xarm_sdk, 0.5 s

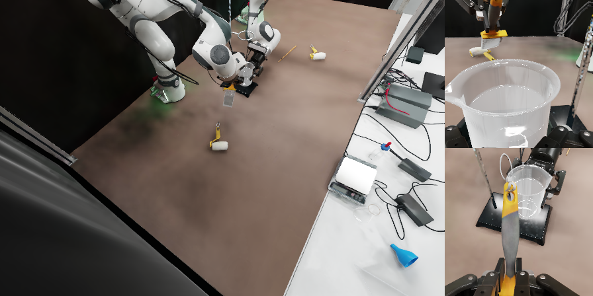R 371 -414 167, -20 54 -82, 95 31 -3, 17. L 338 -236 74, -10 -95 -31, -99 10 1, 85. Camera 844 -1138 868, -35 42 -84, 83 56 -6
right.set_servo_cartesian([370.5, -414.1, 167.0, -177.7, -34.9, 106.6])
right.set_gripper_position(167)
left.set_servo_cartesian([337.7, -235.8, 73.8, 178.6, -72.0, -94.7])
left.set_gripper_position(815)

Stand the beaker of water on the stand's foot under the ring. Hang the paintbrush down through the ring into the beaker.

right.set_servo_cartesian([371.5, -390.8, 189.2, -180.0, -41.7, 100.6])
right.set_gripper_position(2)
left.set_servo_cartesian([336.7, -255.2, 72.2, 178.8, -73.0, -95.4])
left.set_gripper_position(432)
